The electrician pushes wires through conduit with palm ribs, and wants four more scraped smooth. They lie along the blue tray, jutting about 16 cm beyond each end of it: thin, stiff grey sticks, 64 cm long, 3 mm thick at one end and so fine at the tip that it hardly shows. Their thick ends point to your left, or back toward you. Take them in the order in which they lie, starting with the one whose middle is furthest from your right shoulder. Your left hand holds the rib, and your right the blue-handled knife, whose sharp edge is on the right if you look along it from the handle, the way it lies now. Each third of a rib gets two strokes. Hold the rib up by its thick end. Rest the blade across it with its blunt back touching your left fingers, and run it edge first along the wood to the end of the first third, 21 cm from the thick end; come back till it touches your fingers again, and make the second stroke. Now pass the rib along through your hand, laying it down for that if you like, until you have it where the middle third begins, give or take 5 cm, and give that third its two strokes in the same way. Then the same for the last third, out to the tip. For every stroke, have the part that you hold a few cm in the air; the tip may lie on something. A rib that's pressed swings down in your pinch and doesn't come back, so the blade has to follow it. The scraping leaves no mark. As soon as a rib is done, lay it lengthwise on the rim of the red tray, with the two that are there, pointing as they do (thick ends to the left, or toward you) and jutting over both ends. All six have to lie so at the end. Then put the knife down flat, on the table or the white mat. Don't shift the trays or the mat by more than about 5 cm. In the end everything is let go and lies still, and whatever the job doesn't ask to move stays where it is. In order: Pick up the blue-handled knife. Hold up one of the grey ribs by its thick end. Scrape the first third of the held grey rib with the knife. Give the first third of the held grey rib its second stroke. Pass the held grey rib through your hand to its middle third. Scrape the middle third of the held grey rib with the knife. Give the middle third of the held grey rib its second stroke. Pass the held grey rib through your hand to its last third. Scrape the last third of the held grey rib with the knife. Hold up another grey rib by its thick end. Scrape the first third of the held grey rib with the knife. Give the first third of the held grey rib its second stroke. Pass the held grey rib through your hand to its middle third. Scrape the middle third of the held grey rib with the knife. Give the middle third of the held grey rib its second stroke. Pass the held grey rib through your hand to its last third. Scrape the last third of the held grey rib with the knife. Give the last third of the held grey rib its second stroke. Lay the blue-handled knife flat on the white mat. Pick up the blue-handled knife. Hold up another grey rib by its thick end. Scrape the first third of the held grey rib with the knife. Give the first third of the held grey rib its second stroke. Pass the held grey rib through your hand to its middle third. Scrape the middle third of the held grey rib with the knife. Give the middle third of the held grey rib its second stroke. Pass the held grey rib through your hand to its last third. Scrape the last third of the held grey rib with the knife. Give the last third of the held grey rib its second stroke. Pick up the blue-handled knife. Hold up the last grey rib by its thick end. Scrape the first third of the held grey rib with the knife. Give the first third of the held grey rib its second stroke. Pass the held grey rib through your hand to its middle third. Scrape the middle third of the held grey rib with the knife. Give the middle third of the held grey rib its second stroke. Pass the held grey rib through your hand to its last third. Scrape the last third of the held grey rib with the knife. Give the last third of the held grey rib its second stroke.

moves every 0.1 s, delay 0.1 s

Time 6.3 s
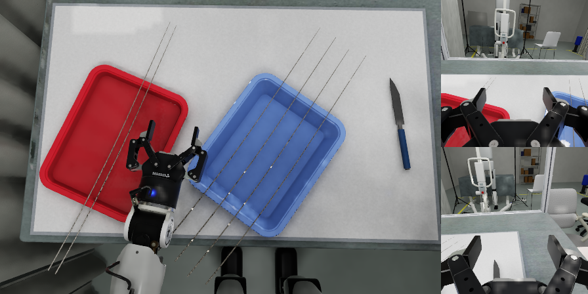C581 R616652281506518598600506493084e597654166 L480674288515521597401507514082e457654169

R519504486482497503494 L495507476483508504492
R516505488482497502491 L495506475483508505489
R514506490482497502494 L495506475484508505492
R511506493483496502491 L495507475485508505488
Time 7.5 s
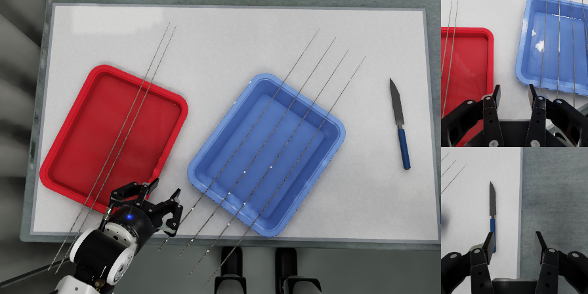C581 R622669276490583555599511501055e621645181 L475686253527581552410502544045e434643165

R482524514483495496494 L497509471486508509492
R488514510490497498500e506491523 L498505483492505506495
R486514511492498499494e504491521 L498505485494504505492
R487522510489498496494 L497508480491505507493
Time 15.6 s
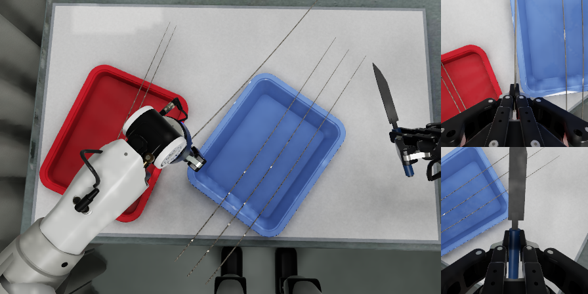C581 R575663278471591530590515541016e626634205 L485682275508598516428494569004e435628219

R469486493503492500490 L517492498512504503497
R467487493502493500490 L516496488511505503497
R464489493502493500490 L513499483511504500497
R462490493502492500490e492492519 L510500479511504498497
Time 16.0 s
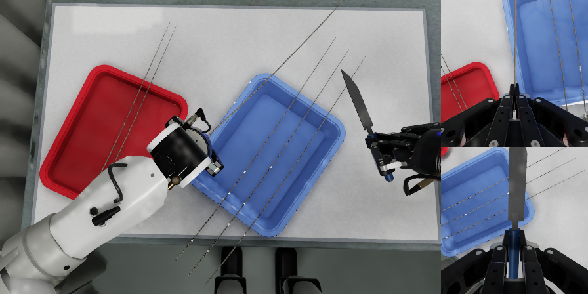C581 R562658274468590529585514550016e625632210 L492679276506594532432480571004e435626220

R463492492502492500490e494489521 L507502477511504498497e485501483
R466492494502493498490 L505502484508503497497e487499486
R464494493501493498490 L501501491506502496497
R461494492501493499490 L501501494506502496497
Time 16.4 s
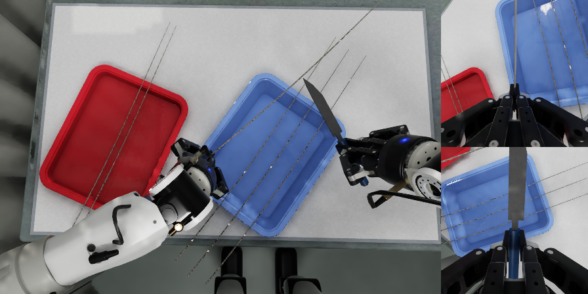C581 R546656270467591526580511559016e619629218 L495679270513588546435473570004e430627214

R462497492501494498490e482490523 L500501496503501498497
R462500492501494498490e482486525 L499501498
R466499495502493497490
R468504495501494497490
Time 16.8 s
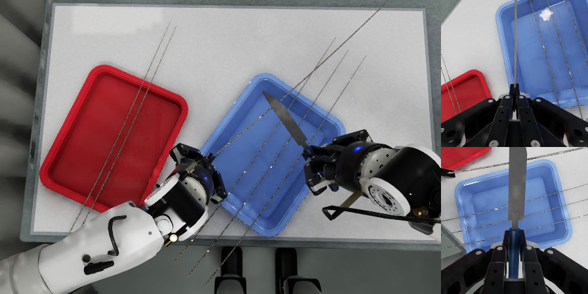C581 R533657267468592525575509565016e612627225 L495679269515586548435472570004e428627212

R471509495501496497490
R474514490500497498490e483496511
R475515486e486497508
R477516486
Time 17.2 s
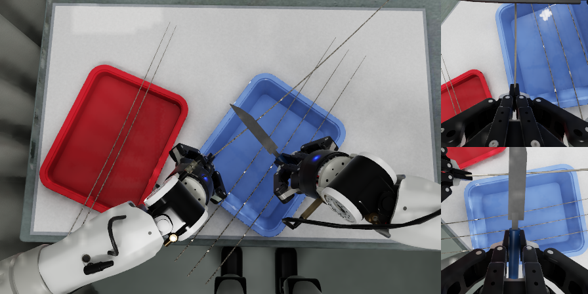C581 R521663263470593523572506569016e603628229 L495679269515586548435472570004e428627212

R477516486
R480515486
R484512489
R489507493e493498503
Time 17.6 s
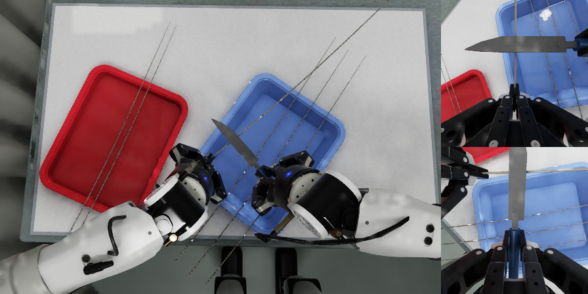C581 R514669258470593523572506569016e597630229 L495679269515586548435472570004e428627212

R491506495e495497504
R492505498
R492505496
R494504496
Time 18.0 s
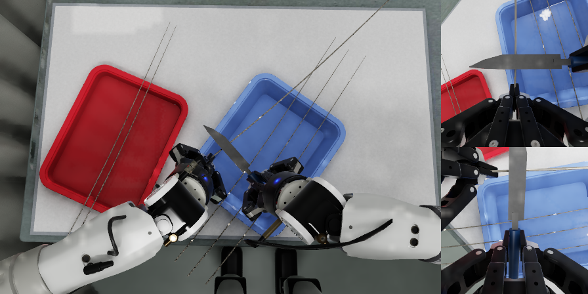C581 R511672256470593523572506569016e595630230 L495679269515586548435472570004e428627212

R495504497
R495504498
R495505497
R495504497
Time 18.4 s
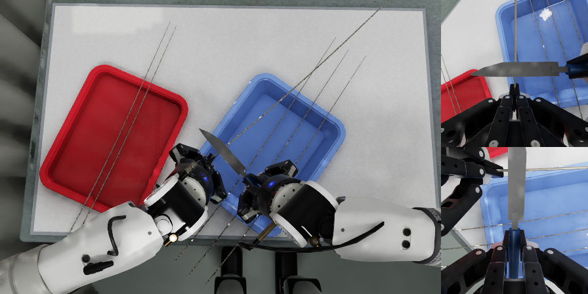C581 R508674255470592523572506569016e593631229 L495679269515586548435472570004e428627212

R497503498
hold
hold
hold
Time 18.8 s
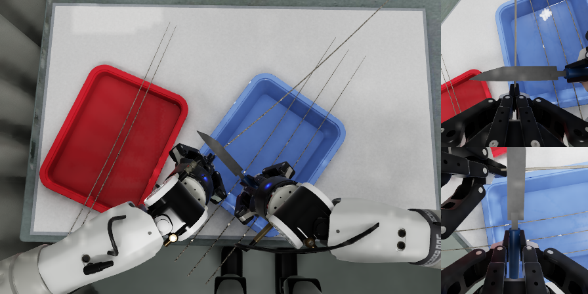C581 R508674255470593523572506569016e592632229 L495679269515586548435472570004e429627212

L502499501500500500509
L504498503
L505497504
L504498502
L502500501
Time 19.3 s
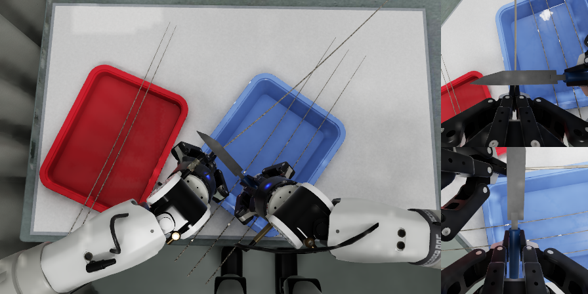C581 R508674255470593523572506569016e592632229 L496679270515586548435472570004e429628213

hold
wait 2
R499500499
R499500499
hold
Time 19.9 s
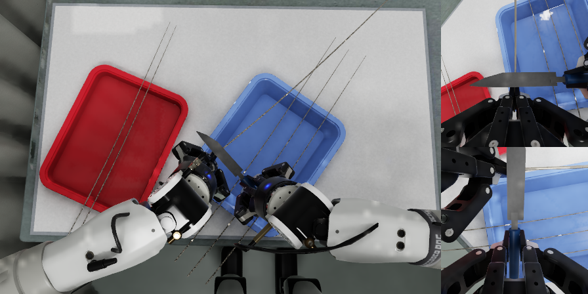C581 R507675255470593523572506569016e592632229 L496679270515586548435472570004e430628213

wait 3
R499500499
R498500498
R498500498
hold
hold
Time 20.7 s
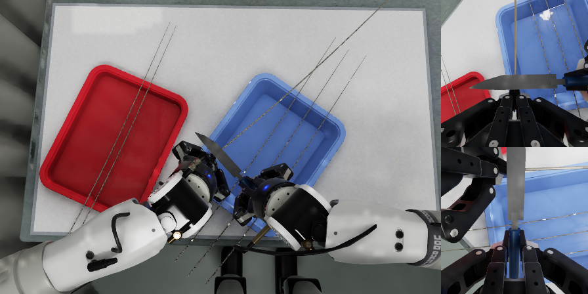C581 R507675254470593523572506569016e592632229 L496679270515586548435472570004e430628213

hold
hold
R499501499
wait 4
R505499504
R510497508
R519496516
R524494523
R529495528
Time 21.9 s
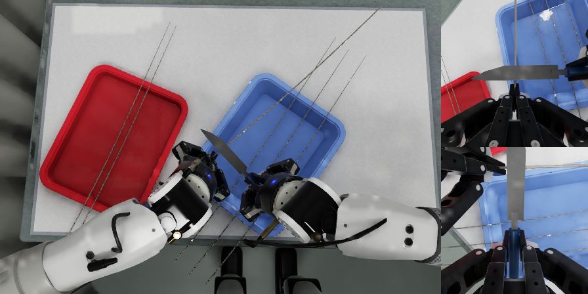C581 R512674258469593522571507570015e596630229 L496679270515586548435472570004e430628213

R530496529
R523497522
R523498522
R526498525
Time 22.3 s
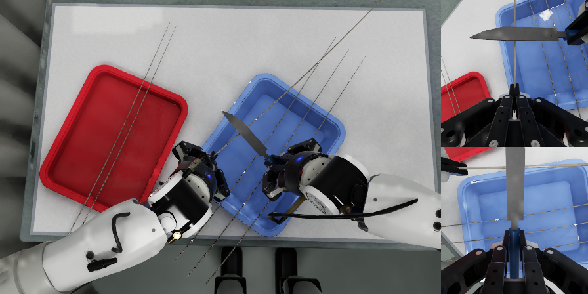C581 R521673266469593522571507571015e603628229 L496679270515586548435472570004e430628213

R525498524
R524498524
R527499526500501501490
R525499524
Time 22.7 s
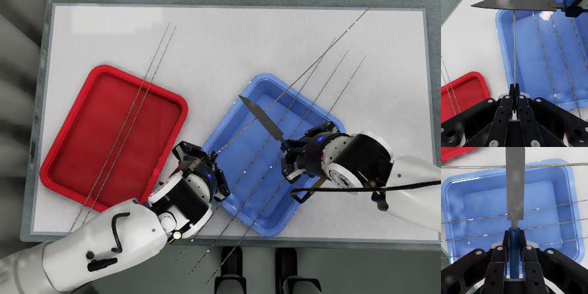C581 R529673273469593522571507570016e608625229 L496679270515586548435472570004e430628213

R524499523
R525499525
R524499524
R520499519
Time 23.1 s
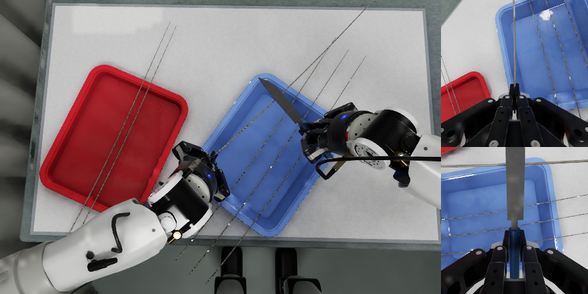C581 R538674282469592522571508570016e611623229 L496679270515586548435472570004e430628213

R504493502500501501490
R491488489
R480492480
R475498478
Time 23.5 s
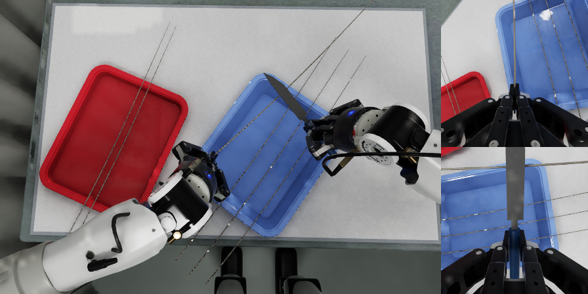C581 R538671281468592522572508569016e612622229 L496679270515586548435472570004e430628213

R473502475e485515496
R483501486e490511496
R483502486
R479503483
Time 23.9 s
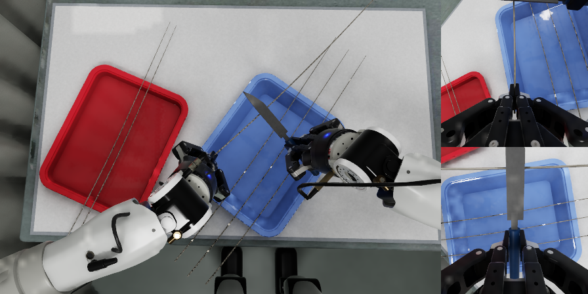C581 R529672273468592522571508569015e607627228 L496679270515586548435472570004e430628213

R472506476
R482504485
R483503486
R482504485
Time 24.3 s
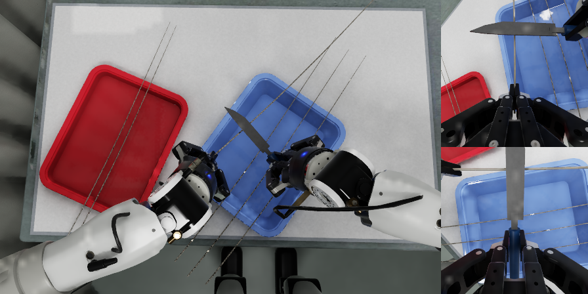C581 R520674266468592522572508569015e602630227 L496679270515586548435472570004e430628213

R479505482
R483504486
R489502492
R492501494
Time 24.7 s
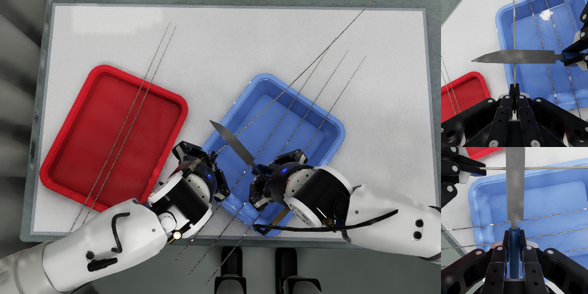C581 R512676259468592522571508570015e597632227 L496679270515586548435472570004e430628213

R493501494
R493501494
R494501496
R495501497
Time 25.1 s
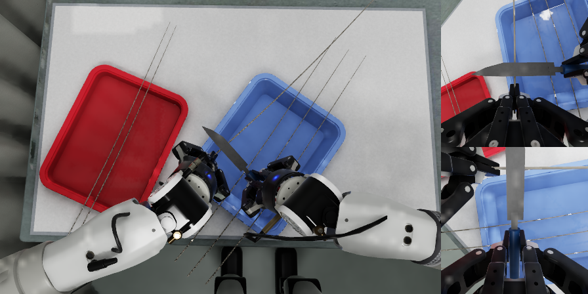C581 R510676257468592522571508570015e594633227 L496679270515586548435472570004e430628213

R496501497
R496501497
R496501497
R498500498
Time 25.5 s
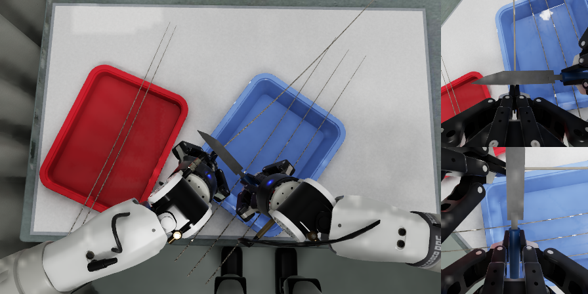C581 R508676255468592522571508570015e593634226 L496679270515586548435472570004e430628213

hold
hold
hold
hold
R500500500
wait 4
R499500500
R498500499
hold
